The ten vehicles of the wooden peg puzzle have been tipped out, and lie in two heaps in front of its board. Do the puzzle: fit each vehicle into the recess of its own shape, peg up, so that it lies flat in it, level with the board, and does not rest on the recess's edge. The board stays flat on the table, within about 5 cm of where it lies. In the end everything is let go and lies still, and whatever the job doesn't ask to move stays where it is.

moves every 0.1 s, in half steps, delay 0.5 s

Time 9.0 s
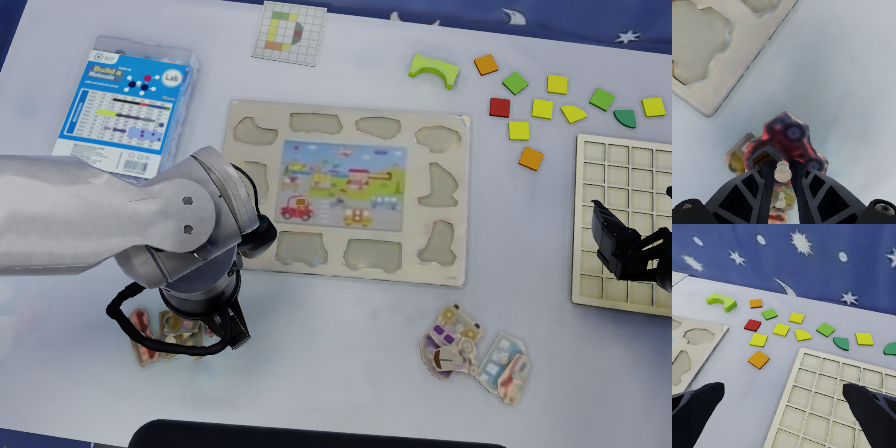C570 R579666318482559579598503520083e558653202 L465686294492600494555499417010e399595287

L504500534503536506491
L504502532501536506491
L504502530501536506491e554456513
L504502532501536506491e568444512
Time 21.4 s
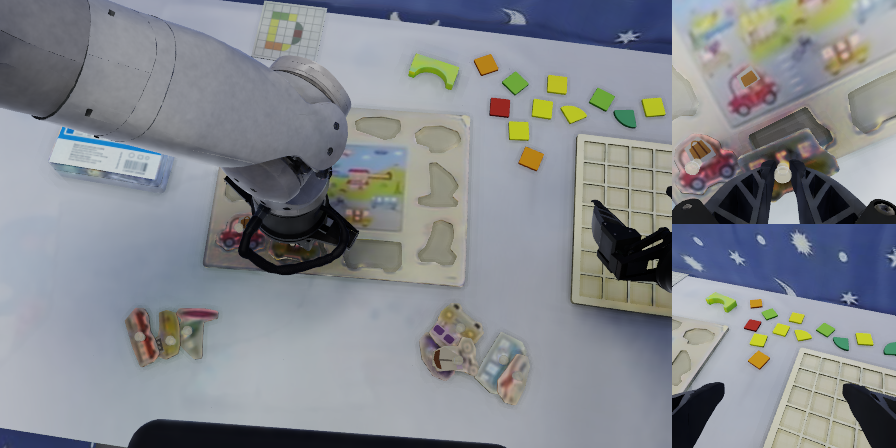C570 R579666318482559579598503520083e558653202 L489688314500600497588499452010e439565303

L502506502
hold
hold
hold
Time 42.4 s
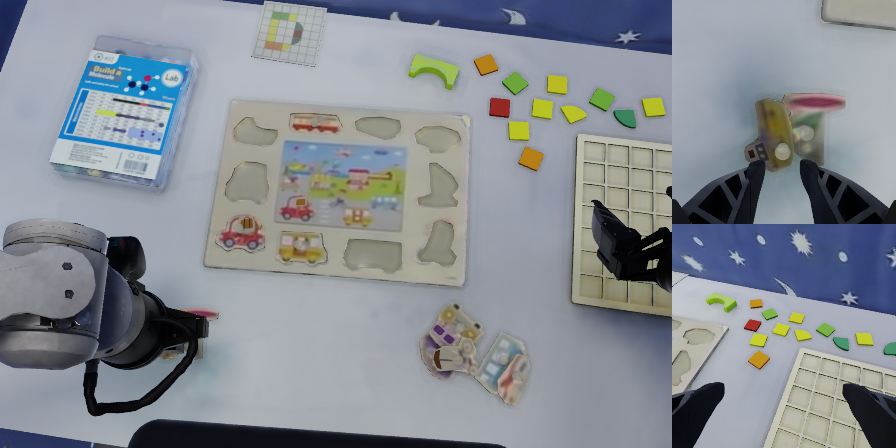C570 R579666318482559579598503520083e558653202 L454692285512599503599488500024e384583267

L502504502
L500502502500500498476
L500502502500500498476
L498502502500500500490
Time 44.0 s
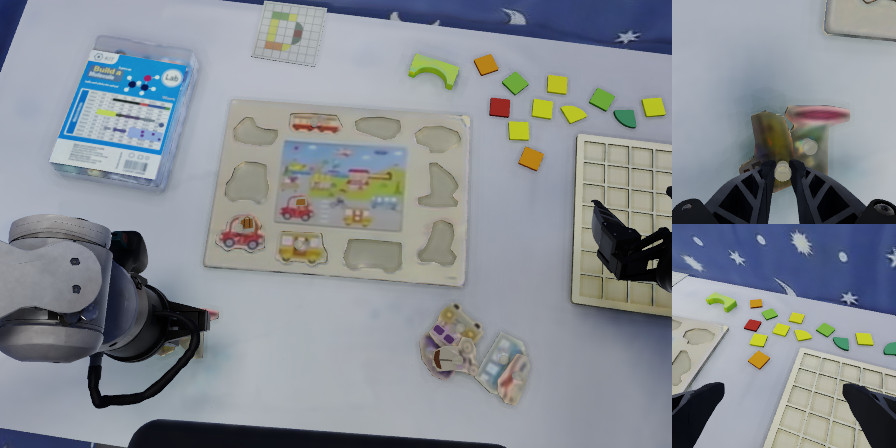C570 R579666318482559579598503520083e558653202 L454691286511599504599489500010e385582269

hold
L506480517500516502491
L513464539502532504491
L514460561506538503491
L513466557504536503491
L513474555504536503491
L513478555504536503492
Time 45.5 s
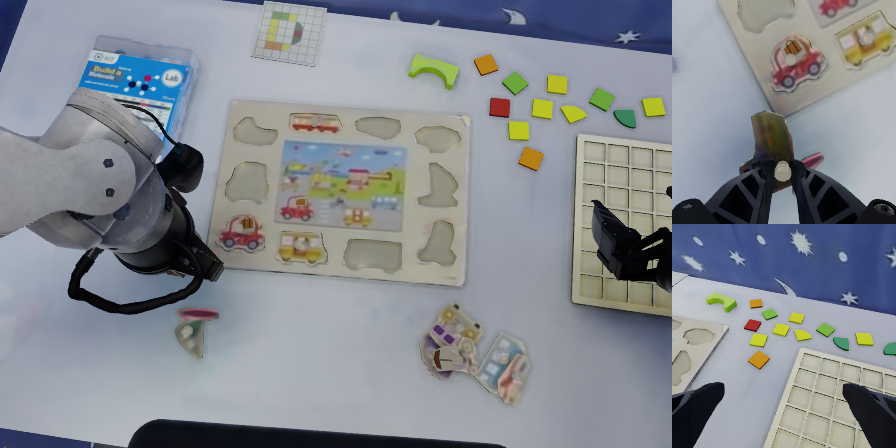C570 R579666318482559579598503520083e558653202 L460678306508600502583495445010e394573280

L512500551500536504491e548472532
L509498555502536504491
L511502553502536504491
L510504551500536504491e562470529
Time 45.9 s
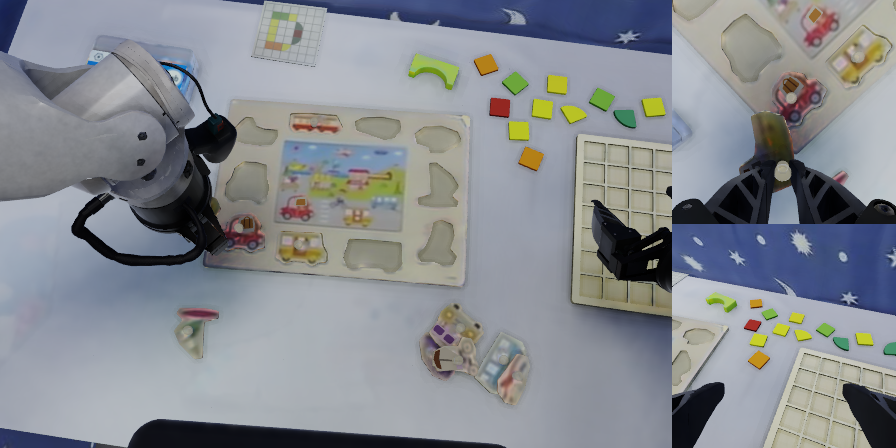C570 R579666318482559579598503520083e558653202 L462678316506600502565498424010e400571286

L510508551500536504491e570466530
L507506558503536506492
L509512555500534504492
L511518553500536504492
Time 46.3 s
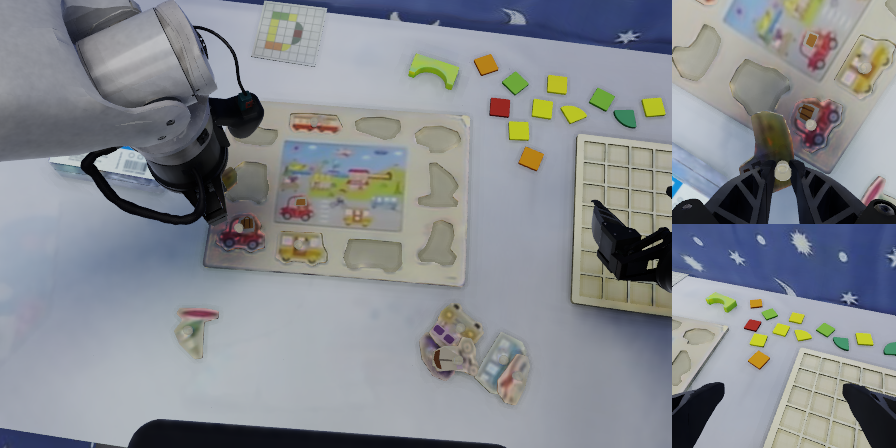C570 R579666318482559579598503520083e558653202 L465678326504600501541499409010e409568292

L508524551500536504492
L510526547500534504492
L504518534500520502492
L503516526500514502492
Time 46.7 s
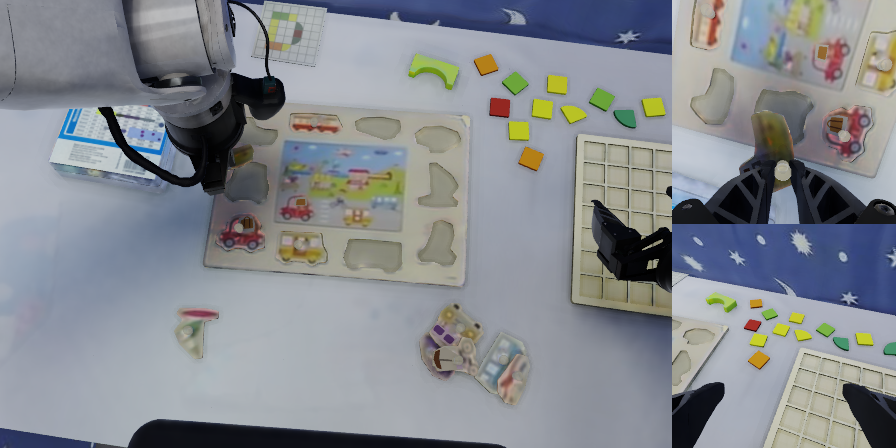C570 R579666318482559579598503520083e558653202 L468679336502600500515500401010e421564298

L503518524500516502492
L505520522500516502492
L502516518500512502492
L502512514498510502492
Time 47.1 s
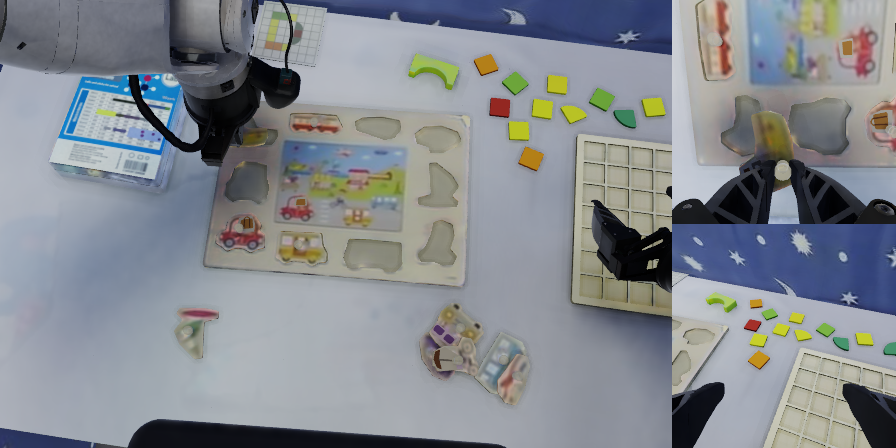C570 R579666318482559579598503520083e558653202 L471684345500600500490500401010e431566302

L501510512498508500492
L501512508
L498514502
L500516500
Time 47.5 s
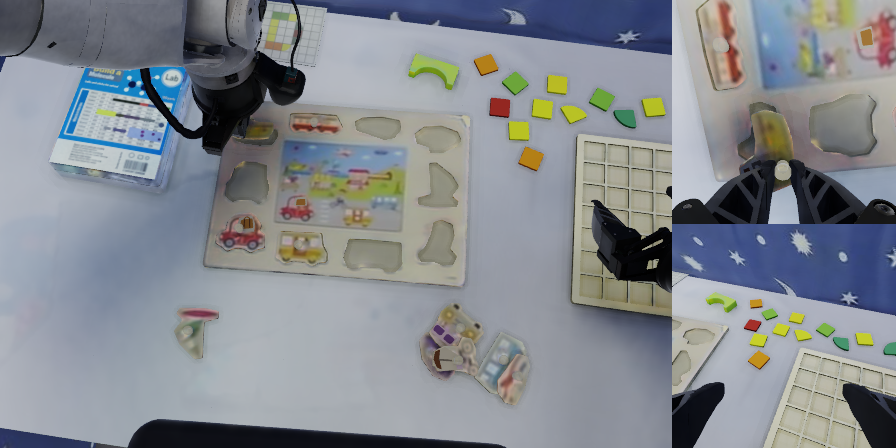C570 R579666318482559579598503520083e558653202 L472687350499600500479500402010e435569304

L500512502
L500506502
hold
hold
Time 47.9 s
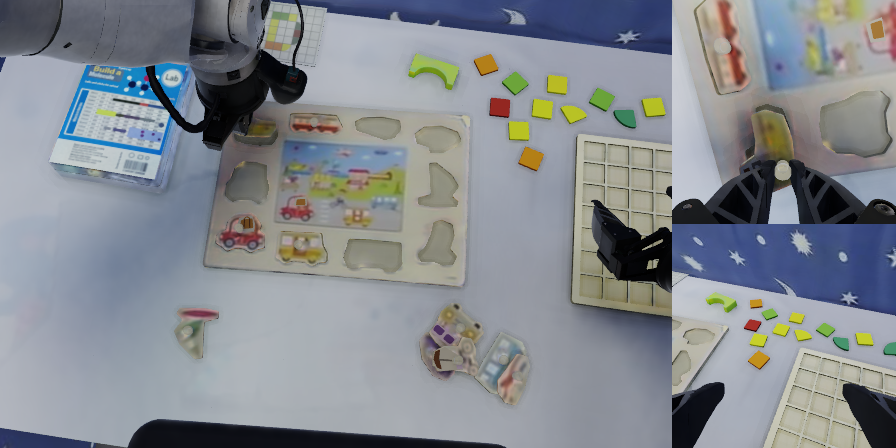C570 R579666318482559579598503520083e558653202 L472689351499600499475499403010e437571305

hold
hold
L498512500
L498522500
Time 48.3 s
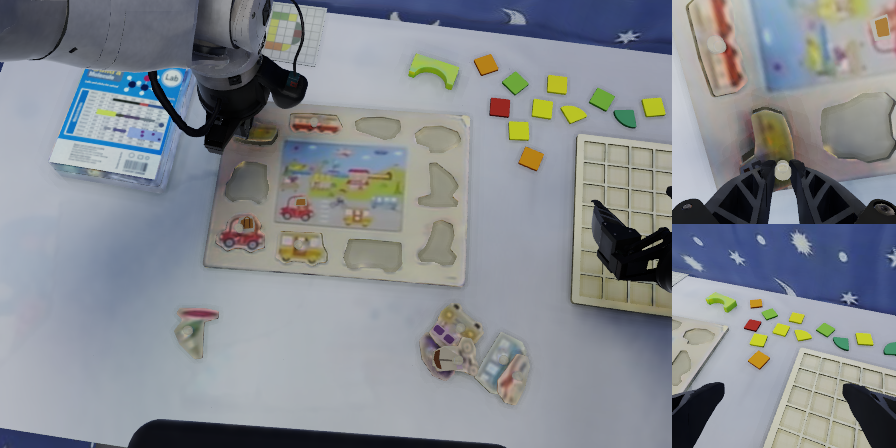C570 R579666318482559579598503520083e558653202 L472691351499600499475499403010e437573305

L498518498
L500508500
hold
L500502500
L500504502
L500506500
L500506500
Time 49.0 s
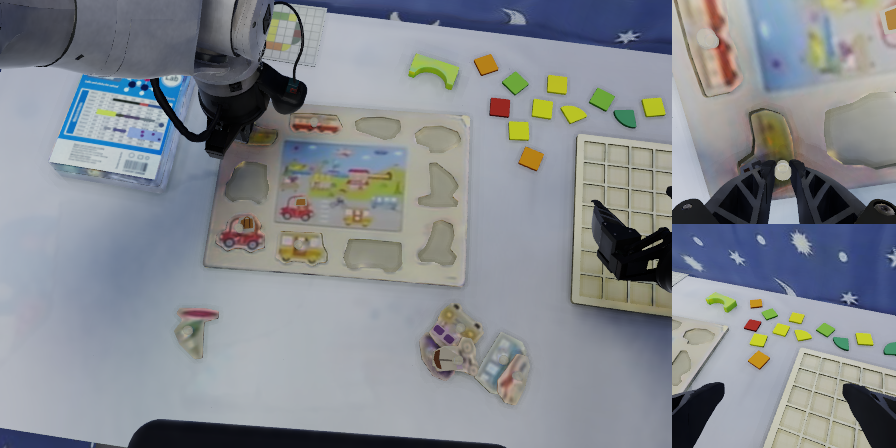C570 R579666318482559579598503520083e558653202 L472694351499600499475499403010e438575306

L500504500
L500502500502500500516
L500502498500500500516
L498502496498500500512
hold
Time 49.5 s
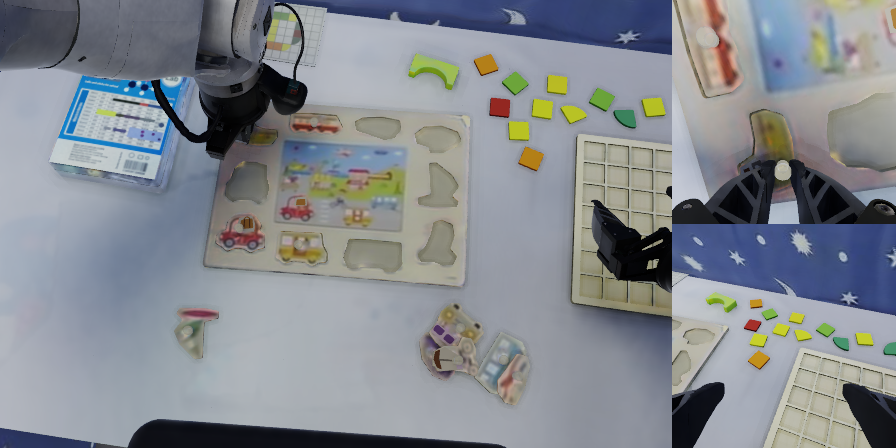C570 R579666318482559579598503520083e558653202 L472695351499600499475499403010e438575306

hold
hold
hold
L500490500
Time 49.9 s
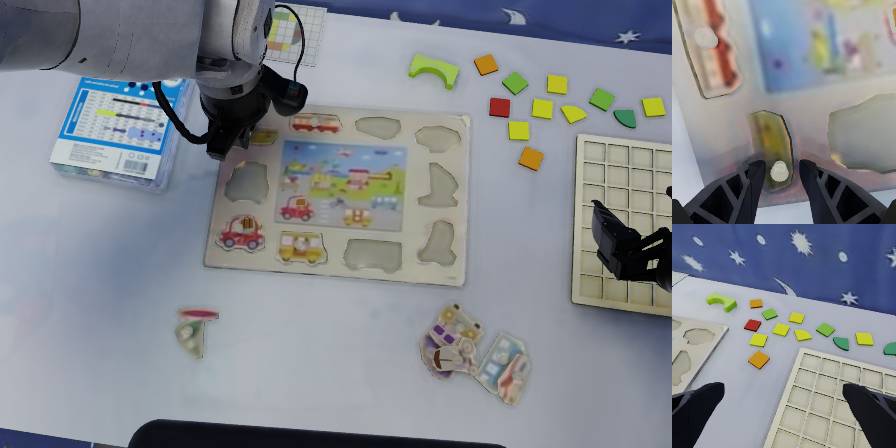C570 R579666318482559579598503520083e558653202 L472695351499600500475499403023e438575306

L500482500
L500468500
L502460500
L502472500
L504490500
hold
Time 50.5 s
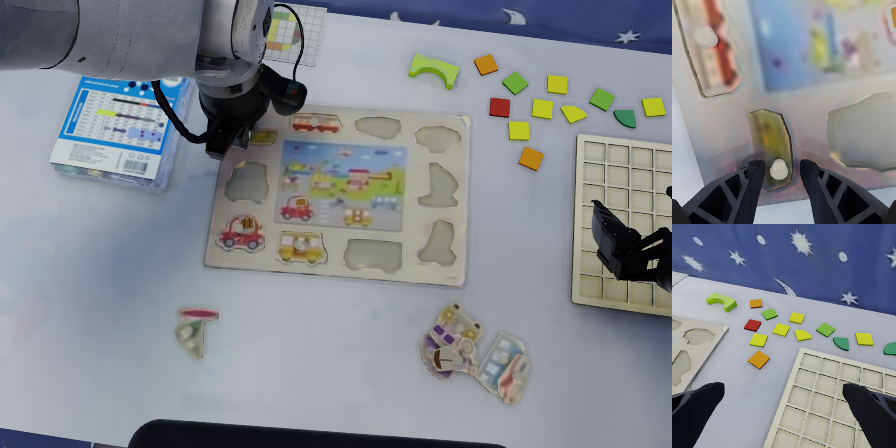C570 R579666318482559579598503520083e558653202 L471694351499600499475499403024e438575306

hold
hold
hold
hold
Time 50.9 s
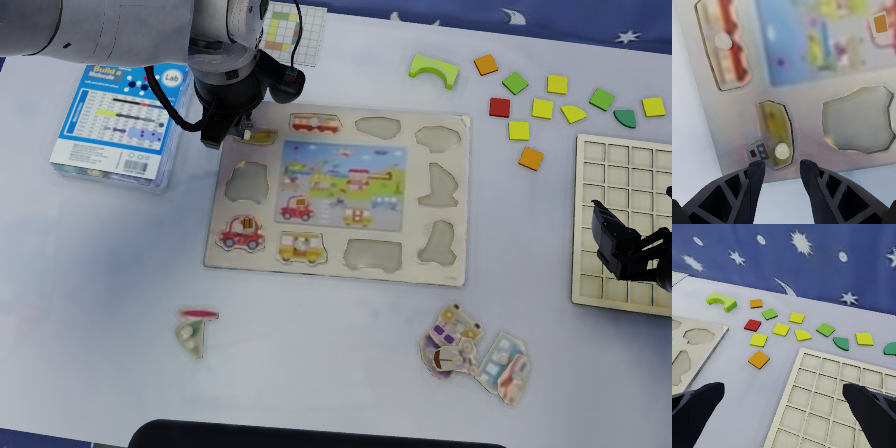C570 R579666318482559579598503520083e558653202 L471689352498600500475499403024e436571305

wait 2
L492494471
L485490441
L483490432
L483494430
L483496428
L483498430e451490480
L483500430e449496480
L485500429
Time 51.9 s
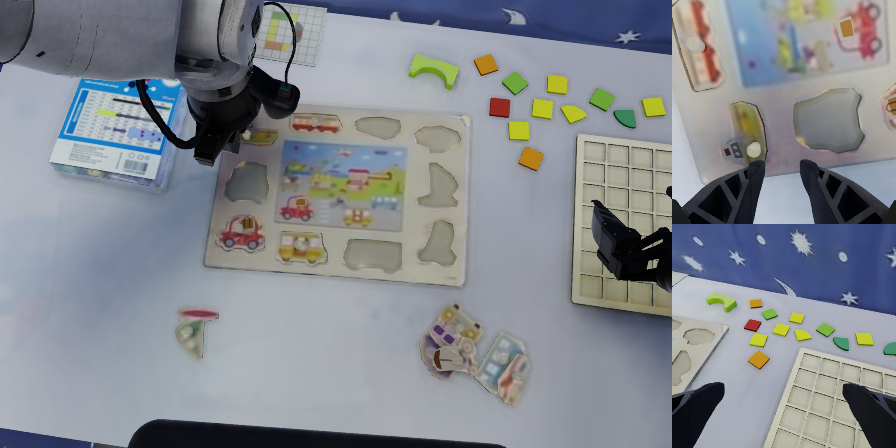C570 R579666318482559579598503520083e558653202 L470688345499600500475500403024e432567303

L485500429
L483502430
L483504428502500498500
L483504432
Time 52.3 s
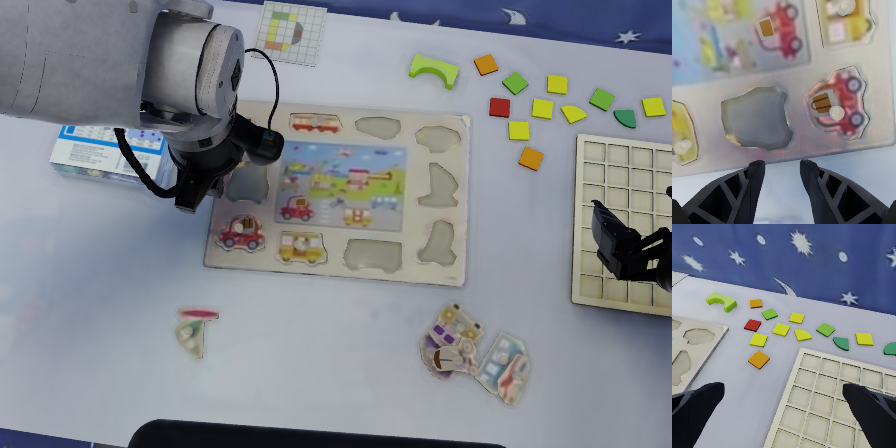C570 R579666318482559579598503520083e558653202 L466687331498600499475499403024e424564299

L483504430
L483506432
L484508434
L491504459
